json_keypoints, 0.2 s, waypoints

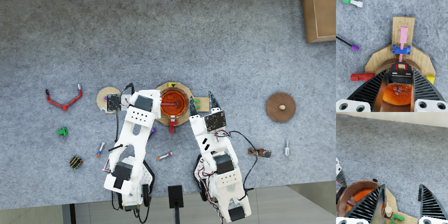R 182 -84 138, 84 18 -52, 23 -97 4, 33. L 192 34 70, 1 -3 -100, 100 -8 1, 24. Camera 156 -9 696, 1 1 -100, -10 -100 -1
{"right": {"points": [81.1, -105.1, 199.7, 175.6, -57.8, 136.8, 187.8, -109.7, 138.8]}, "left": {"points": [191.3, 37.1, 190.4, 214.2, 32.1, 70.7, 170.7, 35.8, 70.1]}}

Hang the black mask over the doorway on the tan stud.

{"right": {"points": [81.0, -105.1, 199.6, 175.5, -57.5, 136.8, 187.9, -110.1, 138.8]}, "left": {"points": [189.0, 37.1, 182.7, 206.4, 32.5, 63.1, 175.0, 35.0, 62.5]}}
